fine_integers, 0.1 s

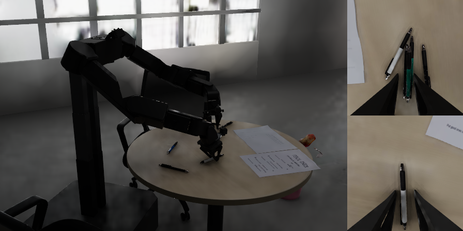R 615 -104 13, 19 29 -94, 84 -54 0, 38. L 539 189 40, 18 -28 -94, -85 -52 -1, 31. Camera 993 -1665 797, -32 88 -34, 94 34 0
61527,-10371,1331,-25750,-14057,-4609,3753,53947,18857,3978,25677,-14458,4518,3128

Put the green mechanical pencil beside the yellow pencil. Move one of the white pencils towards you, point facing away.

61522,-10729,1263,-25830,-13994,-4529,3760,53431,18740,3416,25531,-14670,4474,1800
